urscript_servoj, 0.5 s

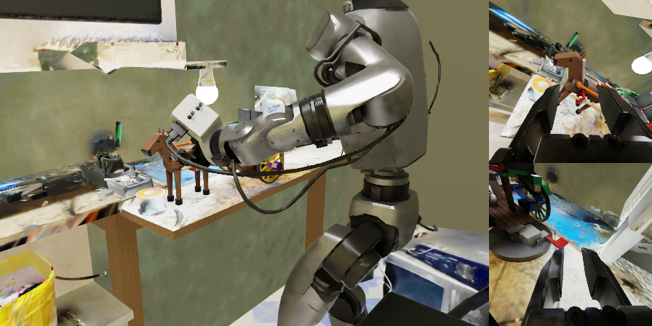R joints -18 -57 73 -15 21 -20 -36, 219 -74 60, 81 52 -27, 58 -78 24, 22. L joints 49 37 38 -18 -81 8 -31, 162 318 130, 97 -10 -20, 2 -84 54, 48. Camera -363 749 302, 64 -71 -29, -74 -67 0
servoj([-0.3181, -0.9942, 1.2656, -0.2653, 0.3645, -0.3488, -0.6348]) # right
rq_move(187) # right
servoj([0.8623, 0.6393, 0.6566, -0.3077, -1.4170, 0.1476, -0.5374]) # left
rq_move(106) # left

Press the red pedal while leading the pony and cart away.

halt
